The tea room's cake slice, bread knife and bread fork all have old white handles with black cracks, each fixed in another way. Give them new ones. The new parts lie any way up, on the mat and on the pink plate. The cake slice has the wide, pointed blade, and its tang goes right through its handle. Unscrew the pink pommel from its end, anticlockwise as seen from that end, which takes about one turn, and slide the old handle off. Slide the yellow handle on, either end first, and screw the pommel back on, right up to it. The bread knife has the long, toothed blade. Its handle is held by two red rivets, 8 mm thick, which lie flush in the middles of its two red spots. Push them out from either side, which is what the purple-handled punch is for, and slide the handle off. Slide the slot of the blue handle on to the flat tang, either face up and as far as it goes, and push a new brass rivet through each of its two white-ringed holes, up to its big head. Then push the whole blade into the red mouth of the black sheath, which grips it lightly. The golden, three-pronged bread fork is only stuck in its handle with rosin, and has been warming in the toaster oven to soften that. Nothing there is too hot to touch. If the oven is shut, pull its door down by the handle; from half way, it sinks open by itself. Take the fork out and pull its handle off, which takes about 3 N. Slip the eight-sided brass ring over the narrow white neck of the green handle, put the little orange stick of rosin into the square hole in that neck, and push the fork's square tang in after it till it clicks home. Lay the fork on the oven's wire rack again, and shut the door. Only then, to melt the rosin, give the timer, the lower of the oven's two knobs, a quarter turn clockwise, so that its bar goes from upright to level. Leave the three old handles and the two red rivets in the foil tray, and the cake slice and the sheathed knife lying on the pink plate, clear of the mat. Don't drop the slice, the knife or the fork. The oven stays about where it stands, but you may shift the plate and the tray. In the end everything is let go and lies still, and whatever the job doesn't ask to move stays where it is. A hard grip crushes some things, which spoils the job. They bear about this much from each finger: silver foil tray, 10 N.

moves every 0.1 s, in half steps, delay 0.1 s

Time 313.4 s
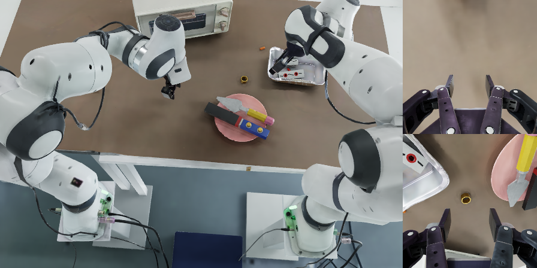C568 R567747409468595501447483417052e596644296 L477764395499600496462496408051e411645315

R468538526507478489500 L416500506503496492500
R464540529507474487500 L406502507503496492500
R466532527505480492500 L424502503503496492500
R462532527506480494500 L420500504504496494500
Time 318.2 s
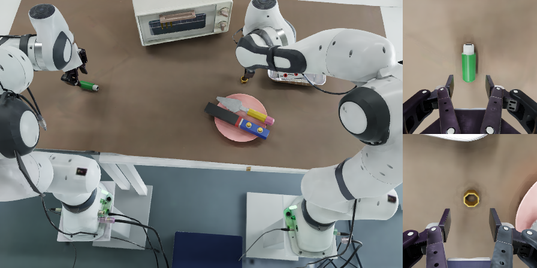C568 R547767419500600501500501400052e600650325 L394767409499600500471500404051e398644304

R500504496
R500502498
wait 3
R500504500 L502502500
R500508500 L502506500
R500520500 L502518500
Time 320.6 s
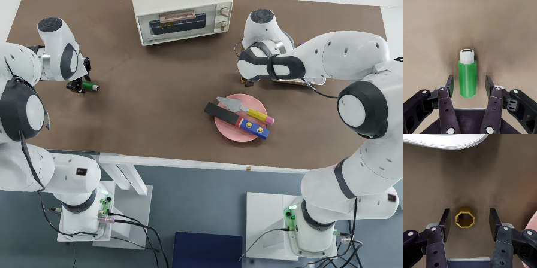C568 R550779417502600501500501400052e601652329 L394779409498600501471500404051e399644313

R483522513 L504510504
R483522513 L504508504
R485520513 L504508502
R489514511 L504508502
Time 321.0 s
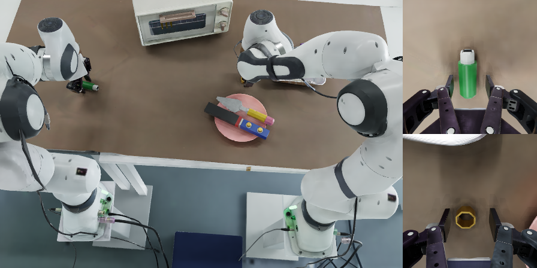C568 R549781418501600501500501400052e601653331 L394779409498600501471500404051e399644313

R491506511 L502506502
R495498510 L502502502
R496494506
R500494502 L502498504
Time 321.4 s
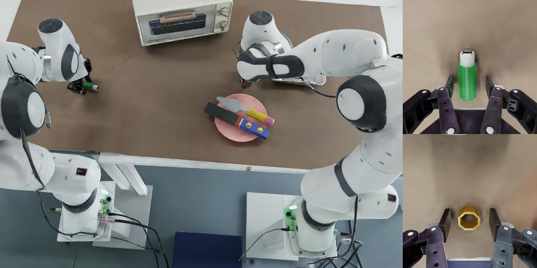C568 R547782419500600501500501400052e602654333 L394780409499600500472500404051e399644314

R502494498 L500496504
R504496496 L500496504
R504498494 L500498502
R506498496
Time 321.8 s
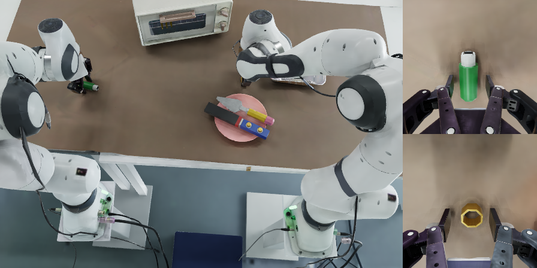C568 R547782420499600501500501400052e602654334 L394780409499600500471500404051e399644314

R506498496
R506498496
R504496496
R504496498
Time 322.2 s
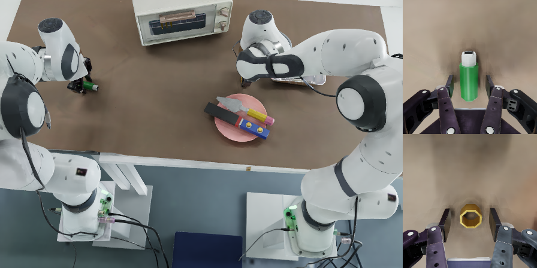C568 R547782419500600501500501400052e602654334 L394780409499600500471500404051e399644314

R504496498
R502496498
R502496498500498500460 L500500500500498500460
R502496498500498500460 L500500500500498500460
R502496500500498500460 L500500500500498500460
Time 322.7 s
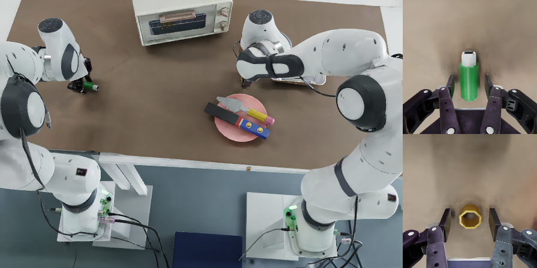C568 R547782419500600501500501400035e601654334 L394780409499600500471500404033e399644314

R502496498500500500465 L500500500500498500467
R502498498500500500473 L500500500500498500473
R502498498500500500474 L500500500500498500473
R502498498500498500474 L500500500500498500473
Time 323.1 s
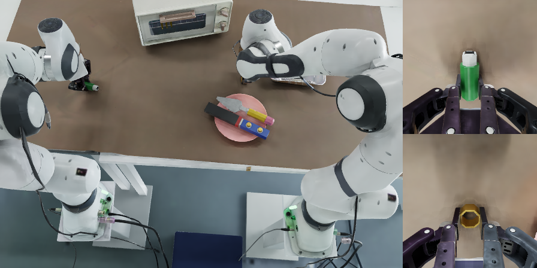C568 R547781419500600501500501400026e601654333 L394780409499600501472500404026e399644314

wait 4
R500496498 L500494500
R500490498 L500488500
R496470496500500502490 L504470498
R491450493 L508452497500500498490
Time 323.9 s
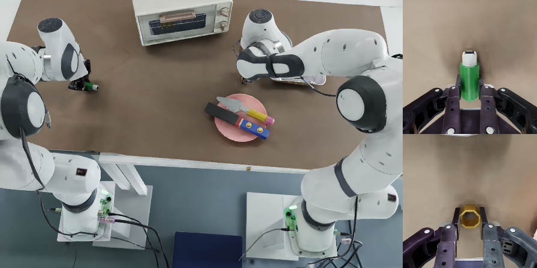C568 R548780419501600501501501400026e601653332 L394780409499600500472500404026e399644314

R475428484499502512490 L530438494499498492490
R458414477499502518490 L551428488501496486490
R446414470500500524490 L575436483501496482490
R441422462500500528490 L589448478502496478490
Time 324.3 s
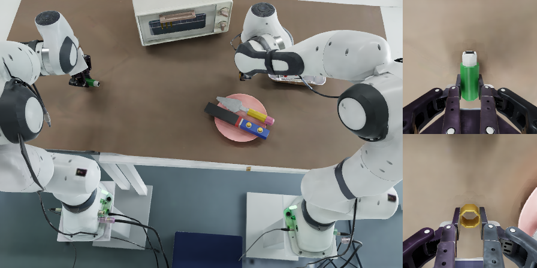C568 R542769417494600501501501400026e600650325 L400773410505600499475500403026e398644311

R445438460500500526490 L587460478502496478490
R445446458500502528490 L588470476500496478490
R443450460500502528490 L590476473500496478490
R439448460500502530490 L594478471500496476490
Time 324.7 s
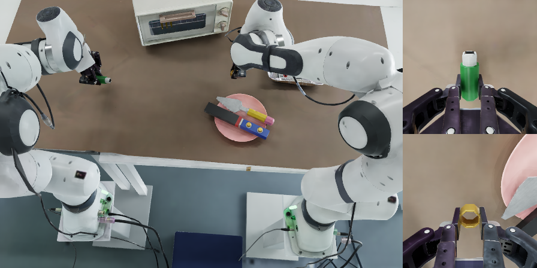C568 R531759410477597500501500400026e597647315 L415768409518598499479503402026e398644307

R437446462500502530490 L596478471500496476490
R435444463502502530490 L596478469500496474490
R435444463502502530490 L594476469502496474490
R435446461500502530490 L594476469502496474490
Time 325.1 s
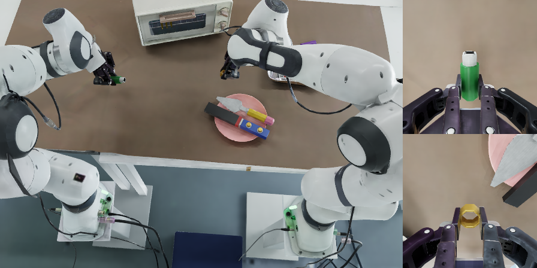C568 R521751406464593500501500400026e595646308 L428767407529596499484504401026e397644306

R435448459500502530490 L594476471502498474490
R435450461500502528490 L590476473502498474490
R441462466500502524490 L590478473504498474490
R448472472499502520490 L588478476504498474490
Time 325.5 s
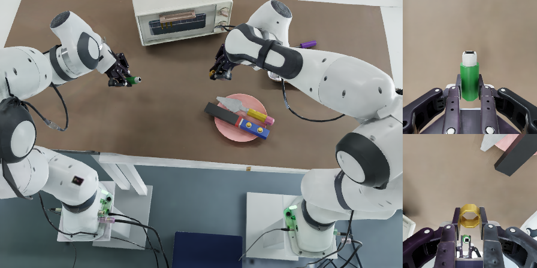C568 R511744400451587500501500400026e593645302 L444764405542591498488503401026e397644306

R452480477499502518490 L587480478504498476490
R461492485499502516490 L587480478504498476490
R469502492501502512490 L587482480504496476490
R474510498501502508490 L583484482504496476490
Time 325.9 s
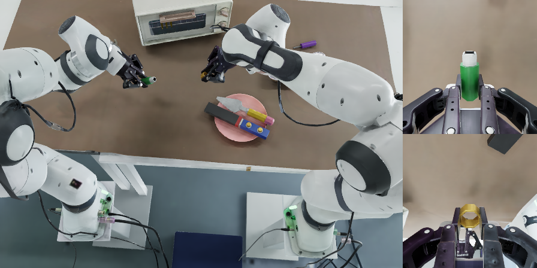C568 R505742396445583499502499400026e592645299 L459761402555584499492503400026e396644307

R478512502502504506490 L583488482504496476490
R480512505500504506490 L583490484502498476490
R480512507500504506490 L583494486502498478490
R485510509500504506490 L583496490500498478490
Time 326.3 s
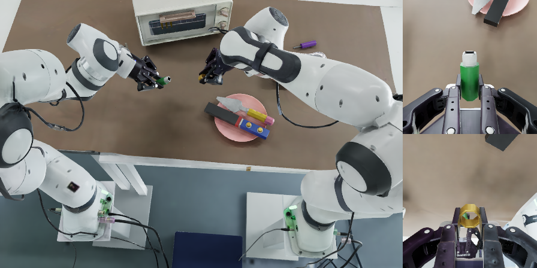C568 R504743395445583499502500400026e592645299 L473758399566575499496503400026e397644308

R485508511500504506490 L586494494503498480490
R485508509500504506490 L582494498503498480490
R485506509500504506490 L560498502503500488490
R485506509500504506490 L550500502503500490490
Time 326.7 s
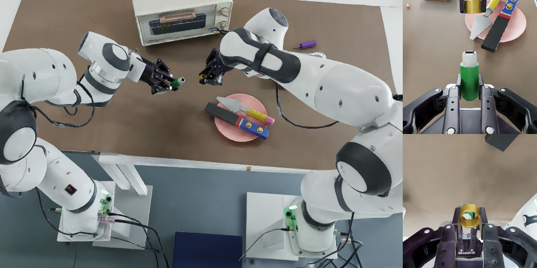C568 R504743395444583500501500400026e592645299 L486757397575566499499500400026e399644311

R487508509 L542498505503500490490
R488508507 L542496503505500490490
R492506507 L538496501505502492490
R494504504 L534498500506502494490
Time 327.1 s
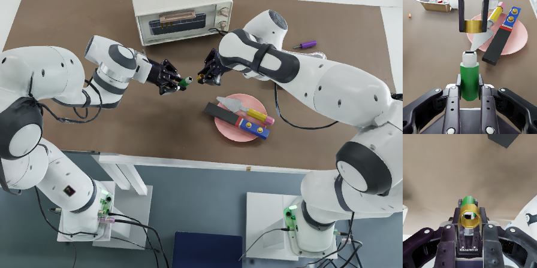C568 R503744396443582501499501400026e592645300 L493756397579562500501500400026e401644314

R496498504 L528498500504502494490
R496494502 L522500498504502496490
R496492502 L520500499504502496490
R496492502 L520498499506504496490
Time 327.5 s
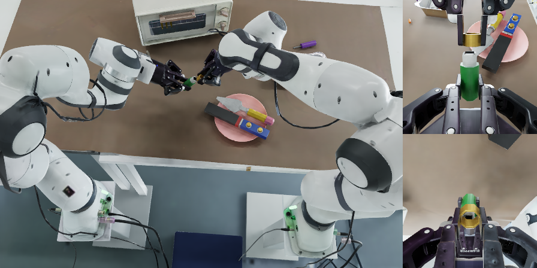C568 R503744396443582501499500400026e592645301 L495756397580560501502499400026e403644315

R498494500 L522498498506504496490
L518498499506504496490
L512500499506504498490
L508500499506504498490
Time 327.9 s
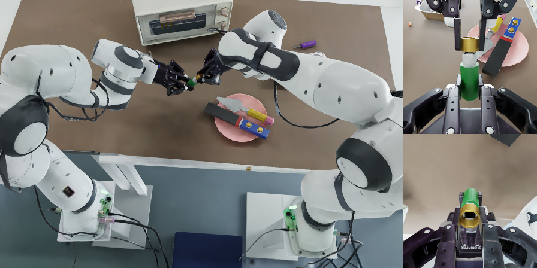C568 R502744397442582501500501400026e592645301 L498756397581558501502499400026e403644316

L504500500506504500490
L504500500504504500490
L504500498504504500490
hold
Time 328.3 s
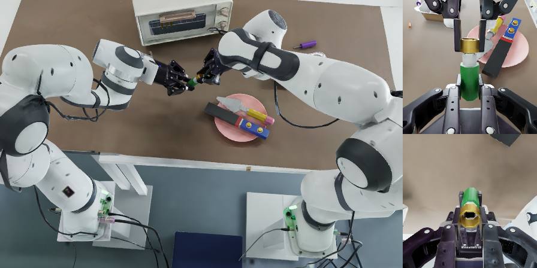C568 R502744397442582501500501400026e592645301 L498756397581558501501499400026e404644316

hold
hold
hold
L498498502
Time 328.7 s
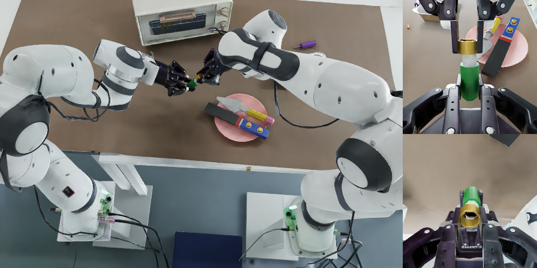C568 R502744396442582500500500400026e592645301 L499756396581558500500501400026e404644316

L496498504
L496498502
R502498500
R504496500
R506496500
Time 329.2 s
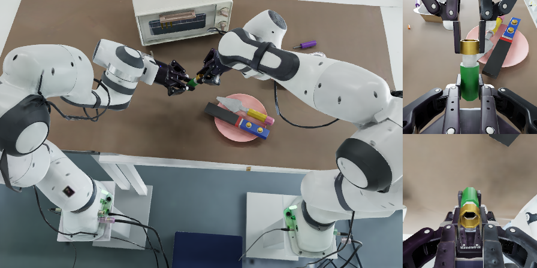C568 R502744396442582500500500400026e592645301 L498756397581558501500501400026e404644316

R508496499498500502490
R510496499
R510496501
R508498501
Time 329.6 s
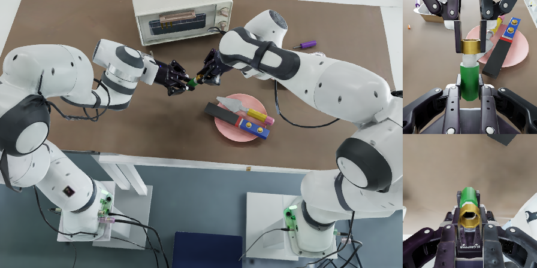C568 R502744396442581499499498400026e592645301 L498756397581558500500501400026e404644316

R506498502
R506498500
R506498500
R506498500
R506498500
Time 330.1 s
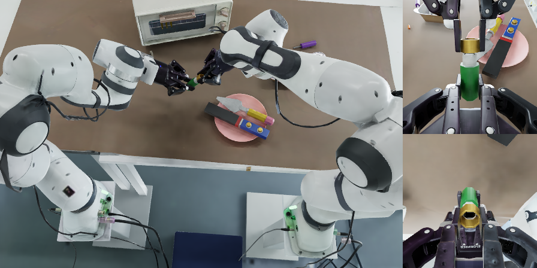C568 R503744396441581499500499400026e593645301 L498756397581558500500501400026e404644316

R506498500
R504498498
R504498498
hold
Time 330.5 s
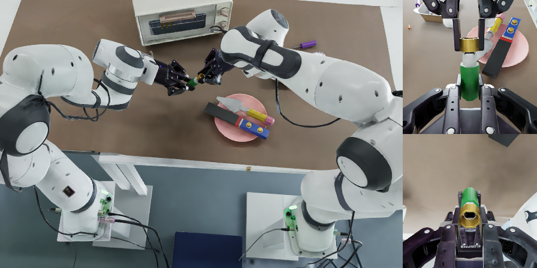C568 R503743396441581499500499400026e593645301 L498756397581558500500501400026e404644316

hold
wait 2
R504502498
R504504498
R504504500
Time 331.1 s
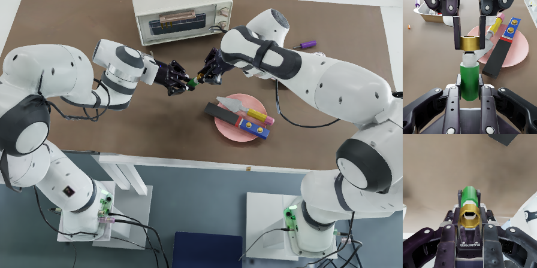C568 R503743396441581499500499400026e592645301 L498756397581558500500501400026e404644316

R502504500
R504502500500502500490
R506502500502504500490
R506502500
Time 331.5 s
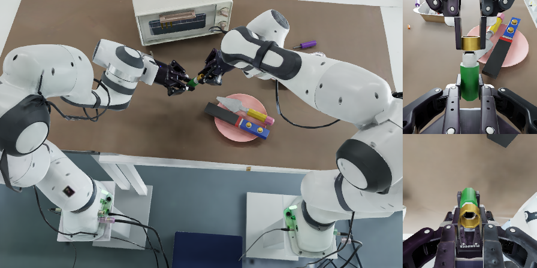C568 R503743396441581499500499400026e592645300 L498756397581558500500501400026e404644316

R506502500
hold
R500500504
R500500506
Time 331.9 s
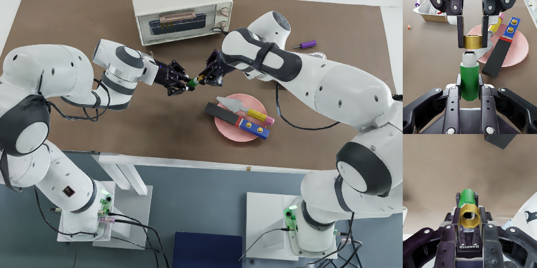C568 R504744395442581500499499400026e592645299 L498756397581558500500501400026e404644316

R498500506
R498500506
R498500506
R498502504
hold
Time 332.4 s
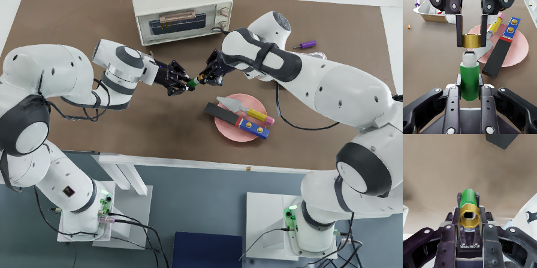C568 R504743396442581501498500400026e592645299 L498756397581558500500501400026e404644316

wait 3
R496502498
R496502498
R494502498
R492504499
R492506499
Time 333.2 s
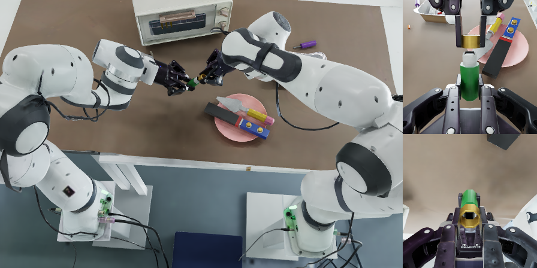C568 R504744396442581501498501400026e592645299 L498756397581558500500501400026e404644316

R490508499
R490510501
R488510501
R490510503
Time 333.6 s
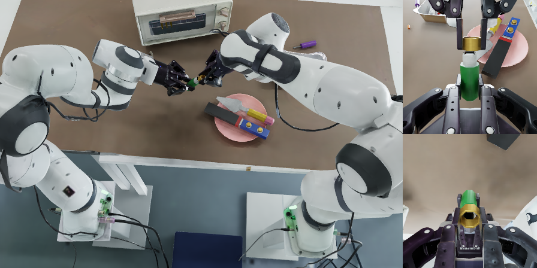C568 R504744395442582502498501400026e592645299 L498756397581558500500501400026e404644316

R490508503
R490508503
R490506505
R490506505
R490506505
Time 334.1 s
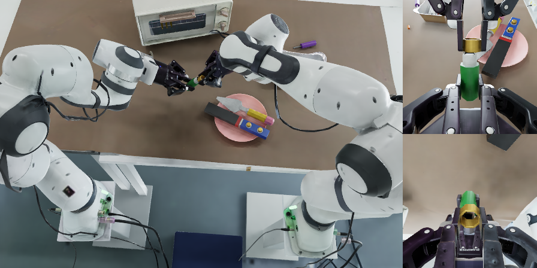C568 R504745395442582502498501400026e592645299 L498756397581558500500501400026e404644316

R490504505
R490502505 L502498504
R492498505 L504496504
R492498503 L506496504
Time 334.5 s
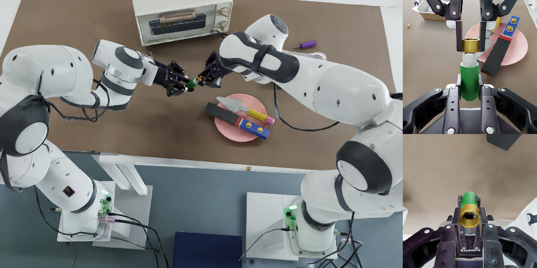C568 R503746396442581501498501400026e592645300 L497756396581558500500500400026e404644316

R494498500 L506496502
R496498500 L508496501
L508496501
L508496501
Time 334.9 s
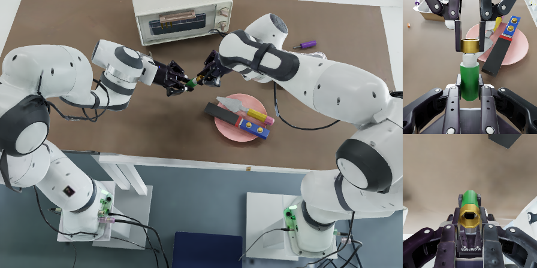C568 R502745396441581501498500400026e592645301 L497756397581558500500500400026e404644316

L508496501
L508496501
R500496496 L508496501
R500492494 L508496501
R500494494 L508496501
R501494492 L508496499
R501498492 L506498500
